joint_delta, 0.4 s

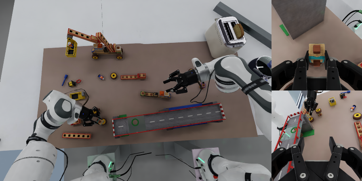R joints 8 6 4 -114 69 102 -95, 498 -47 254, -22 89 -40, 94 8 -34, 58. L joints 9 -5 2 -140 -26 98 150, 330 379 64, -40 -56 -73, -83 56 2, 32. Camera 324 140 934, 23 -2 -97, -5 -100 1

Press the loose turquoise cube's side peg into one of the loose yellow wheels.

R500497500495499503501501 L500504503498481494517468
